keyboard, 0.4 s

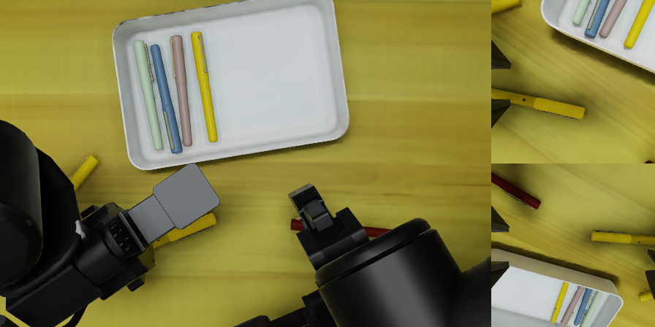R 59 588 -40, -22 88 42, -41 -47 78, 31. L -145 645 -77, 1 100 1, 55 0 -83, 32. Camera 698, -2 100 2, 100 2 0

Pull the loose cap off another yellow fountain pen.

L> a6 f4 s10 e4
